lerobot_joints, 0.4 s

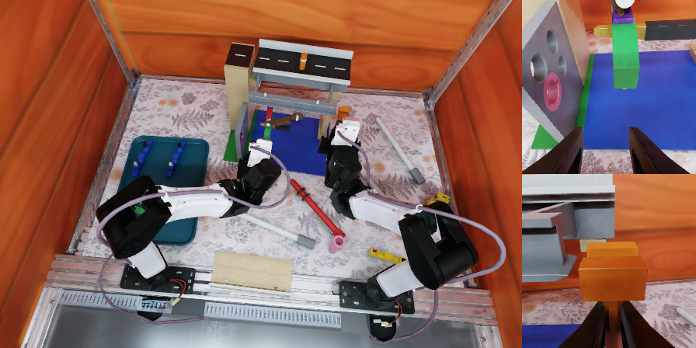R joints 33 89 38 50 37 0, 422 -171 228, 100 -10 -1, -10 -100 0, 12. L joints -52 94 48 13 -45 -21, 353 50 139, 91 -4 -40, -7 -100 -6, 34. Camera -135 19 940, 47 2 -88, 8 -100 2
{"right_j1.pos": 33.1, "right_j2.pos": 89.2, "right_j3.pos": 38.4, "right_j4.pos": 50.3, "right_j5.pos": 37.1, "right_j6.pos": 0.5, "right_grip.pos": 13, "left_j1.pos": -52.2, "left_j2.pos": 94.2, "left_j3.pos": 48.0, "left_j4.pos": 12.7, "left_j5.pos": -44.6, "left_j6.pos": -20.9, "left_grip.pos": 37}

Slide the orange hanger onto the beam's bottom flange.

{"right_j1.pos": 33.9, "right_j2.pos": 89.3, "right_j3.pos": 38.9, "right_j4.pos": 49.7, "right_j5.pos": 37.6, "right_j6.pos": 0.7, "right_grip.pos": 0, "left_j1.pos": -52.3, "left_j2.pos": 94.2, "left_j3.pos": 48.0, "left_j4.pos": 12.7, "left_j5.pos": -44.6, "left_j6.pos": -20.9, "left_grip.pos": 38}
